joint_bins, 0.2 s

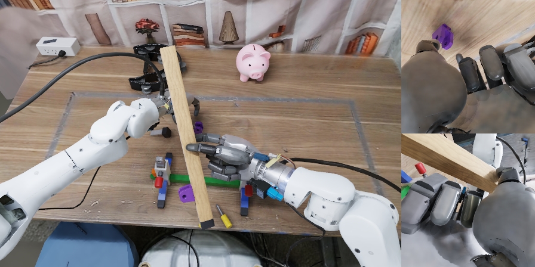R joints -67 -26 0 -141 58 -59 5, 395 30 284, -11 98 18, -62 -21 75, 27, tips -37 -147 233, -36 -183 234, -9 -140 134, 11 -142 126, 27 -153 114. L joints 17 40 60 -93 30 17 -22, 616 37 63, -2 -25 -97, 99 -10 0, 39, tips -42 145 229, -41 192 229, -13 148 138, 9 151 137, 24 157 119. Camera 111 -3 786, 53 2 -85, 3 -100 0

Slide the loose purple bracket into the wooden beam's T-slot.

128 128 128 128 128 128 128 0 128 128 128 128 128 128 128 128 128 128 128 128 128 128 128 131 120 132 140 132 126 137 111 128 128 128 128 128 128 128 128 128 128 128 128 128 128 128
